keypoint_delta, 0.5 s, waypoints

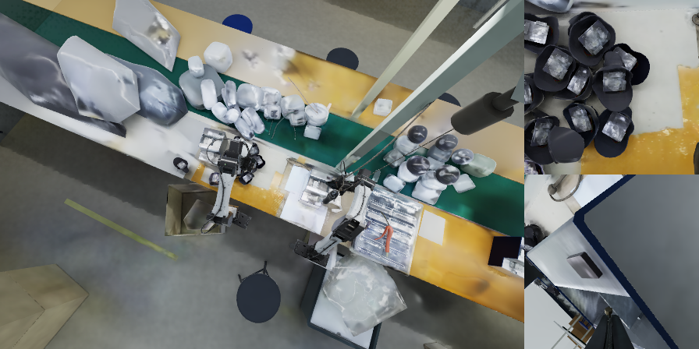R 399 1176 276, -66 69 30, 32 61 -72, 2. L -76 1042 373, 21 89 41, 91 -2 -42, 98. Camera 1343, 2 96 27, 100 -2 0

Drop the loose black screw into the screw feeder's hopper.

R491499499496497497493492504 L500500500
